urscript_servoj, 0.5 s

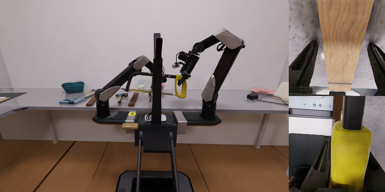R joints 47 71 -48 44 14 -42, 95 -164 194, -2 44 -90, 100 3 -1, 25. L joints -52 144 -112 58 2 -53, 255 -11 14, -8 0 -100, -1 -100 0, 65. Camera -787 40 389, 95 3 -31, 4 -100 0
servoj([0.8147, 1.2352, -0.8372, 0.7699, 0.2500, -0.7380]) # right
rq_move(183) # right
servoj([-0.9150, 2.5107, -1.9627, 1.0119, 0.0344, -0.9167]) # left
rq_move(69) # left

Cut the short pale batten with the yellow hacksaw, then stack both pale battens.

rq_move(214) # right
servoj([-0.8987, 2.4301, -1.9297, 1.0528, 0.0356, -0.9064]) # left
rq_move(52) # left
